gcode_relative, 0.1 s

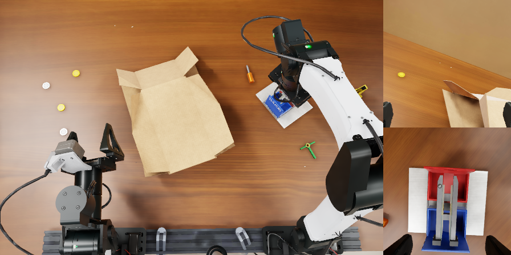R 379 -234 121, 19 -27 -94, -80 -60 1, 61. L 242 263 185, 100 6 -7, 8 -94 34, 92. Camera 29 37 896, 30 -1 -95, -1 -100 0

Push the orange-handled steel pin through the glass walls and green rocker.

T1 G91 G1 X3.6 Y-1.9 Z-6.4 A0.0 B-0.5 C-0.4 S55.1
